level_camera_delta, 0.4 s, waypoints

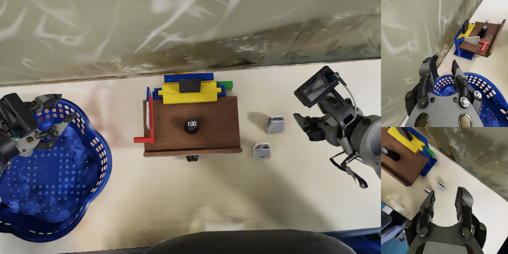R 232 719 245, -40 72 56, 77 -7 64, 50. L -245 703 240, 71 28 65, 58 29 -76, 31. Camera 908, 0 96 28, 100 0 0

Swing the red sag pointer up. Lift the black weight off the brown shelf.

R386509489494459483500 L563544465522553528499
